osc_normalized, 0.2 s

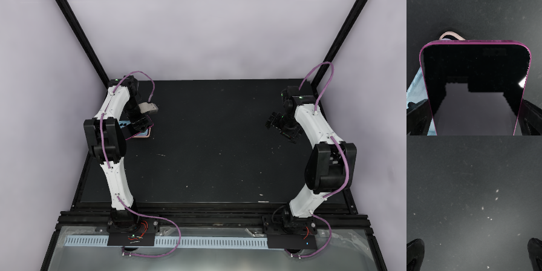R 346 -296 125, 16 1 -99, -57 -81 -10, 93. L 414 323 99, -1 0 -100, -82 -58 1, 71. Camera -156 -1 940, 52 3 -86, 1 -100 -3

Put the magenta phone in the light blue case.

[0.000, 0.000, 0.000, 0.000, 0.000, 0.000, -0.99, 0.037, 0.088, 0.008, -0.002, 0.006, -0.239, 0.35]
